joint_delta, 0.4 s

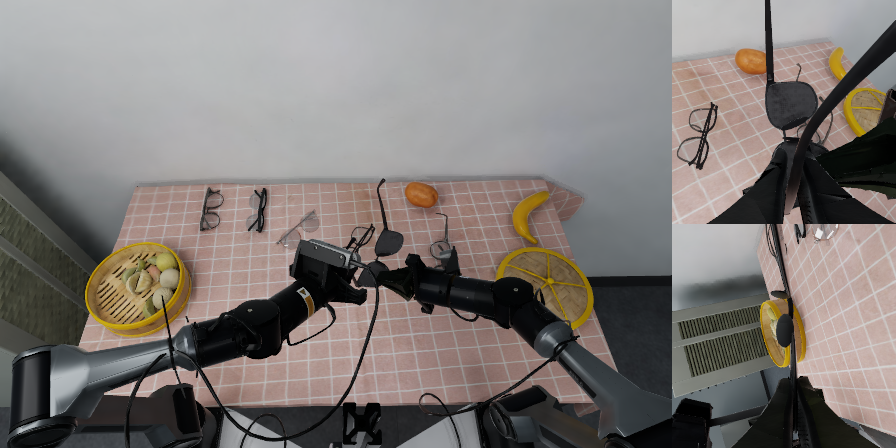R joints 18 62 -29 87 41 -13, 221 -71 231, 40 83 -39, -26 -31 -91, 2. L joints -68 68 -50 60 28 -89, 219 -3 288, 67 -59 -45, -52 -81 28, 7. Camera -121 19 923, 56 0 -83, -1 -100 -1

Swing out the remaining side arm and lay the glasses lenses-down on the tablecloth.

R484506497502483507523 L499499507506509493493
